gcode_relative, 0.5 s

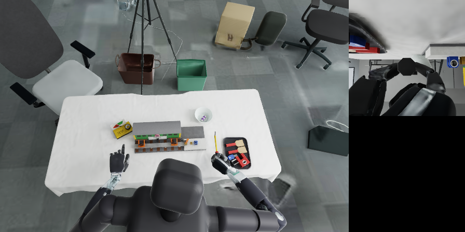R 339 -258 55, 88 7 -47, -9 100 0, 19, tips 17 19 127, 21 70 146, 6 39 86, -11 34 83, -29 33 81. L 296 264 161, 83 13 -55, 52 20 83, 56, tips -35 -3 127, -37 80 145, -11 34 85, 6 36 82, 22 39 80. Camera -10 -12 1197, 46 2 -89, 7 -100 2

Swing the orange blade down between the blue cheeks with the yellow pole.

T1 G91 G1 X-55.0 Y41.9 Z25.1 A2.2 B11.2 C1.9 S0.0
T2 G91 G1 X0.0 Y0.0 Z0.0 A0.0 B0.0 C0.0 S59.9
